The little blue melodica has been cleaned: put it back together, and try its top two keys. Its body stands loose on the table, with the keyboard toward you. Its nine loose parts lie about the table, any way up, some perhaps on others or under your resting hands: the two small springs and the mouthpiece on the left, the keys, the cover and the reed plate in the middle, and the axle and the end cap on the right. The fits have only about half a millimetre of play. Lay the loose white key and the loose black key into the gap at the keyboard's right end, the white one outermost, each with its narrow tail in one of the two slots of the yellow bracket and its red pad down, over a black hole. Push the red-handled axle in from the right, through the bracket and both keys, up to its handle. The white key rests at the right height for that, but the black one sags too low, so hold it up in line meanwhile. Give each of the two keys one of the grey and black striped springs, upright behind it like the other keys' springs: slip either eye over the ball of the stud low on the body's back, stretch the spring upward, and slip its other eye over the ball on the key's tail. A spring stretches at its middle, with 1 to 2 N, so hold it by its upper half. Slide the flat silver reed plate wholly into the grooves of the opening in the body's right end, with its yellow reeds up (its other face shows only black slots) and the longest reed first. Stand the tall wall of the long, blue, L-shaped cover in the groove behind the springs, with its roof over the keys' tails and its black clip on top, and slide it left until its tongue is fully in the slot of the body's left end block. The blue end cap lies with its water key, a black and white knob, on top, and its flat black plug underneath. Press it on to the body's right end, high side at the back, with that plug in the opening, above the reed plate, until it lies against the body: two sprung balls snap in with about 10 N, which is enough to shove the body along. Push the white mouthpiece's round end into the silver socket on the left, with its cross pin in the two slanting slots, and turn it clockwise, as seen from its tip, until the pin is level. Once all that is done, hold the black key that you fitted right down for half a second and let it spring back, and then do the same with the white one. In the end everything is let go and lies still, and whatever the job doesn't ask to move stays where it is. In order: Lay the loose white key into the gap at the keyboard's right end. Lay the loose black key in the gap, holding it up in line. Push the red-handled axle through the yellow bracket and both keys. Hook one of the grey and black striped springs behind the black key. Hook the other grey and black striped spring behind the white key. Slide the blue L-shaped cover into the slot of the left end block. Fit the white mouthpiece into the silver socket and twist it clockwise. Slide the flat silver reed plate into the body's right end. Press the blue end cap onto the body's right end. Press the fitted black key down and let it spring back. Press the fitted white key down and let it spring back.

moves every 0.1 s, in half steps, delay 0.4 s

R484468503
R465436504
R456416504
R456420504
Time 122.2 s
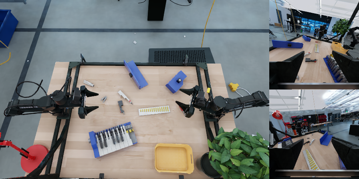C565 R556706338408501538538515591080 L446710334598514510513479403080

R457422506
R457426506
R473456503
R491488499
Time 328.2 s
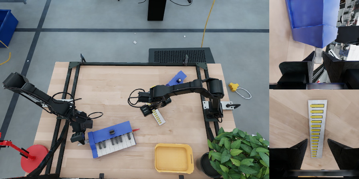C565 R526742331500600495588502548057 L422742280522563425518422440020

R498496501
R498496501
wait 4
R501502497515500509508
R503508497526500515508
R501506497520500511505
R501504497519500509508
R502504499523500512508
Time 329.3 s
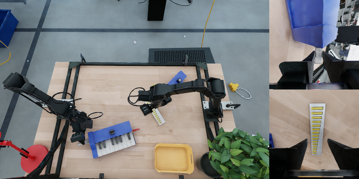C565 R526740331498600498588502548060 L422742280522563425518422440020

R503506497523500512505
R501504497521502513507
R503506497523502512506
R504506498523500512500
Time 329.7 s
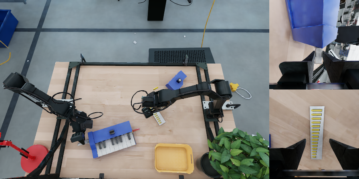C565 R527742330490598515587502549071 L422742280522563425518422440020

R504506498523500512500
R503506497523500512500
R502506495523502512500
R504502498514502507500
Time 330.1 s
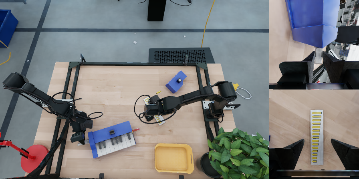C565 R527743329481594530587502549077 L422742280522563425518422440020

R502502499515500509500
R504504498520500511500
R503504497523500514500
R503504497514502507500
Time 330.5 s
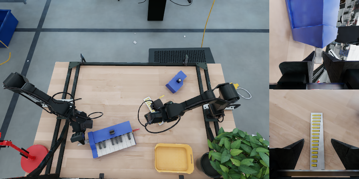C565 R527744328474587543587502549077 L422742280522563425518422440020

hold
hold
hold
hold
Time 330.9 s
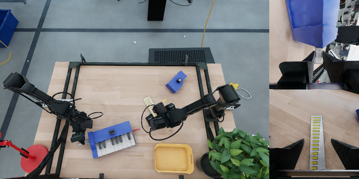C565 R528745327468579553587502549077 L422742280522563425518422440020

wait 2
R500506504500500500489
R497510503500498500489
R496510506500500500493
R495510504
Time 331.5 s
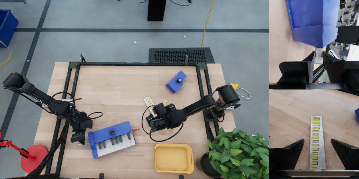C565 R528745328469579553587502549077 L422742280522563425518422440020

R496508502
R497508503
R498508505
R498508505
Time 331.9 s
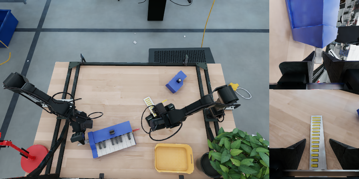C565 R527747328469579553587502549067 L422742280522563425518422440020

R497508503
R499506503
R499506503
R497506503
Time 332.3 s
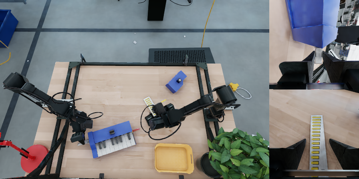C565 R527748329469579553587502549067 L422742280522563425518422440020

R498508505
R497508503
R499508503
R497506503
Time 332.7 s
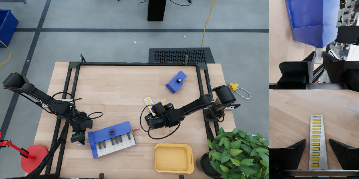C565 R526749330469579553587502549067 L422742280522563425518422440020

R499504503
hold
R502500499500500500468
R502500499500498500468
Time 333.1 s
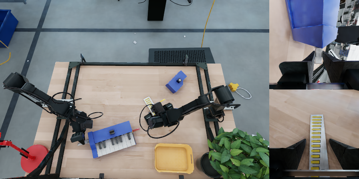C565 R526750331469579553587502549067 L422742280522563425518422440020

R500502500500500500480
R500502500500500500490
R500500500500500500490
R502500499500500500490
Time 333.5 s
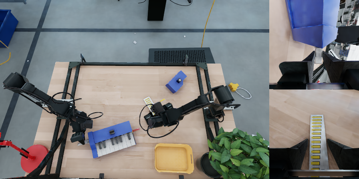C565 R526750331468579553587502549046 L422742280522563425518422440020

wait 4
R500482500
R500462500
R494464492500486500490
R493480483500472500490
R489494481500462500490
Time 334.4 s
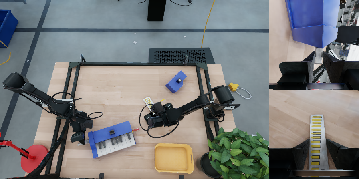C565 R526750331468579553587502549046 L422742280522563425518422440020

R491500480500462500490
R491500480503460501490
R490500476503460501490
R491502478500462500490
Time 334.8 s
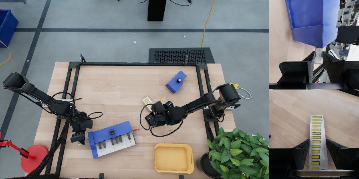C565 R525745329461579547578502562046 L422742280522563425518422440020

R492502477500460500490
R491502478500460500490
R491500478500460500490
R491500478500462500490
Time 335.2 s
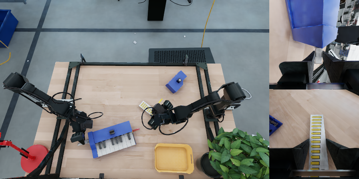C565 R524745324449579535558502581046 L422742280522563425518422440020

R492502477501462502490
R491500478503460501490
R491502480500462500490
R493500488500476500490
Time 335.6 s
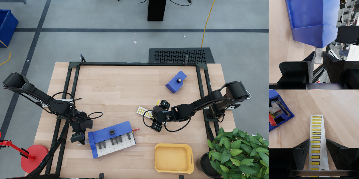C565 R523746320442579519534502594046 L422742280522563425518422440020

R494500487501478502490
R496500486501476502490
R496500485500476500490
R496500486500478500490
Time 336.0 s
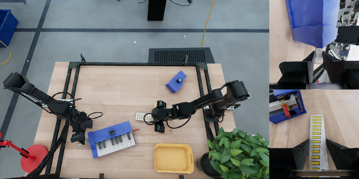C565 R522746317439579505510502599046 L422742280522563425518422440020

R495500489502478499490
R495502489502478499490
R493500488501482502490
R496500491500484500490
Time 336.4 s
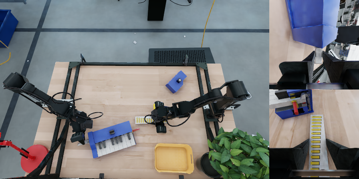C565 R521747315438579496496502600046 L422742280522563425518422440020

R496498491500484500490
R496500491500484500490
R496500491501484502490
R496500491501484502490
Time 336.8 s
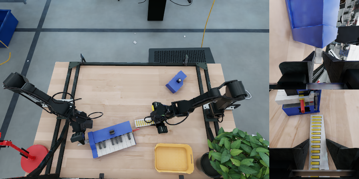C565 R521747313440579488483502599046 L422742280522563425518422440020

R497500493500490500490
R495498493500490500490
R497498493500488500490
R499500492500486500490
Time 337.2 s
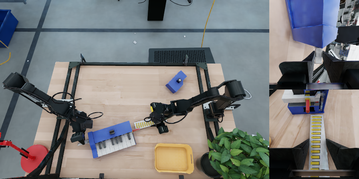C565 R520747311441579481472502596046 L422742280522563425518422440020

R496500491501484502490
R494500492501484502490
R498500494500490500490
hold
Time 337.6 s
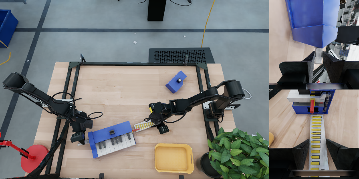C565 R520747310443579476464502593046 L422742280522563425518422440020

hold
hold
hold
R497500497
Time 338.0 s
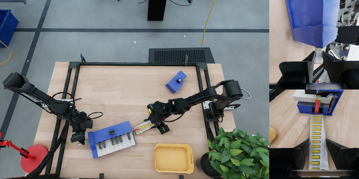C565 R520748309445579473457502590046 L422742280522563425518422440020

R493500494
R492500492500502500490
R493500494
R493500494
R496500495
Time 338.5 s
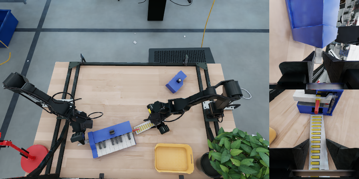C565 R519748308445579472457502590046 L422742280522563425518422440020

hold
hold
hold
hold
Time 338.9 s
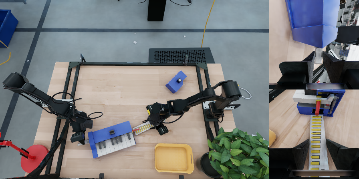C565 R518748307445579473458502591046 L422742280522563425518422440020

R496500500
R492500501501502502490
R492500501
R496502500
R493500499
R492500497
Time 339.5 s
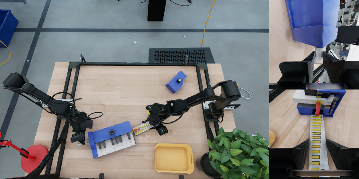C565 R517748307444579473459502591046 L422742280522563425518422440020

R493500499
R494500502
R497500503
R496500502
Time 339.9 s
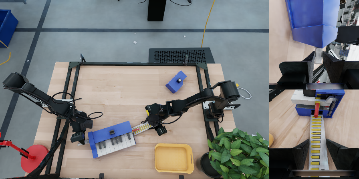C565 R516748307444579474459501591046 L422742280522563425518422440020

R496498502500504500490
R498500496500508500490
R499498494500510500490
R502500495500510500490
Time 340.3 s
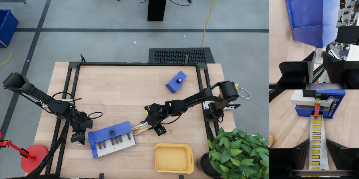C565 R515748307444579473459502591046 L422742280522563425518422440020

R499500494500508500490
R499500494500508500490
R499500494500508500490
R499500494500508500490
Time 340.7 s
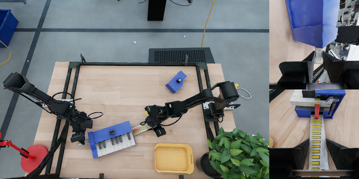C565 R515748306443579476464502593046 L422742280522563425518422440020

R500500496500508500490
R498500496
R494498496
R495498498
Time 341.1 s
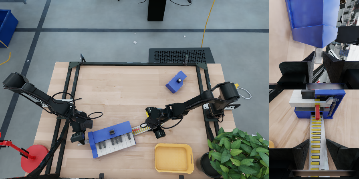C565 R515748304442579479469502595046 L422742280522563425518422440020

R494498501
R491498499
R490498498
R492498497
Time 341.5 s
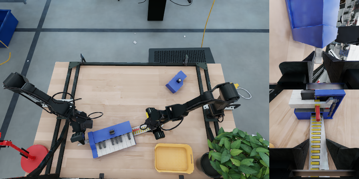C565 R514748303442579480471502596046 L422742280522563425518422440020

R493498499
R491498499
R490500498
R490498498
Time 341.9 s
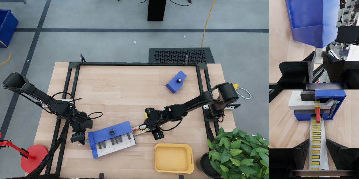C565 R513748303442579480471502596046 L422742280522563425518422440020

R492498497
R493500499
R492500497
R493498499
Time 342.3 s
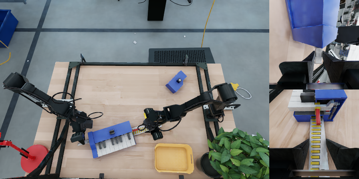C565 R511748302442579480471502596046 L422742280522563425518422440020

R493498499
R493500499
R490498498
R492498497
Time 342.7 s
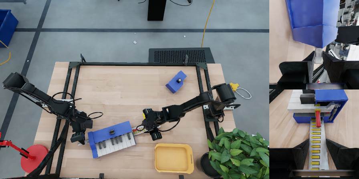C565 R510748302442579480471502596046 L422742280522563425518422440020

R490498498
R492500497
R493500499
R493500499
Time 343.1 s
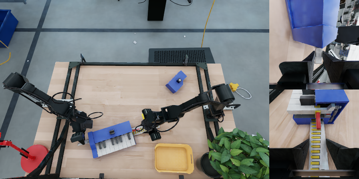C565 R508748302442579480471502596046 L422742280522563425518422440020

R494498501
hold
hold
hold
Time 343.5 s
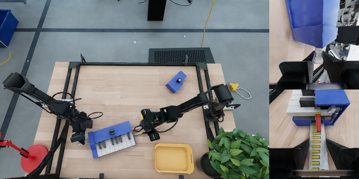C565 R507748301442579480471502596046 L422742280522563425518422440020

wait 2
R488498497
R477498492
R478500494
R478500494
R475498493
